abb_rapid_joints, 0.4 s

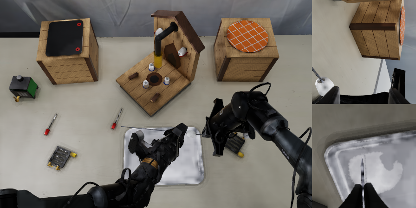R joints 19 94 -59 21 58 105, 269 -142 121, 2 27 -96, -99 12 1, 2. L joints -71 93 -41 -60 -38 -47, 252 -53 178, 77 -54 -35, 24 -27 93, 39. Camera 4 6 852, 45 0 -89, 0 -100 -1
T_ROB_R: MoveAbsJ [18.7,94.0,-59.3,20.5,57.7,104.8], vmax, fine, tool0;
T_ROB_R: g_MoveTo 1.5;
T_ROB_L: MoveAbsJ [-70.8,92.8,-41.5,-60.2,-37.8,-47.5], vmax, fine, tool0;
T_ROB_L: g_MoveTo 39.4;

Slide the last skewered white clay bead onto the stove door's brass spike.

T_ROB_R: g_MoveTo 0.0;
T_ROB_L: MoveAbsJ [-76.6,103.5,-41.4,-58.7,-46.9,-72.3], vmax, fine, tool0;
T_ROB_L: g_MoveTo 40.6;
